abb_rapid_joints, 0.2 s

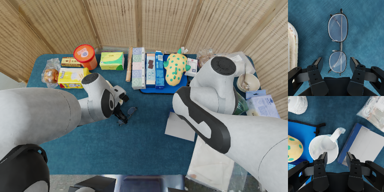R joints 6 7 3 -133 1 144 35, 525 -165 150, 5 2 -100, -95 -31 -6, 40. L joints 1 17 -8 -142 -28 145 8, 415 157 26, -20 -28 -94, -54 -77 34, 56. Camera 242 10 845, 36 5 -93, 15 -99 0
T_ROB_R: MoveAbsJ [6.2,7.2,2.7,-133.3,0.5,143.8,35.3], vmax, fine, tool0;
T_ROB_R: g_MoveTo 39.6;
T_ROB_L: MoveAbsJ [1.1,17.3,-7.9,-141.6,-27.8,145.4,7.9], vmax, fine, tool0;
T_ROB_L: g_MoveTo 56.3;

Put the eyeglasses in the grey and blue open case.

T_ROB_R: MoveAbsJ [6.2,8.3,2.7,-133.4,0.5,145.2,35.4], vmax, fine, tool0;
T_ROB_R: g_MoveTo 40.0;
T_ROB_L: g_MoveTo 37.2;
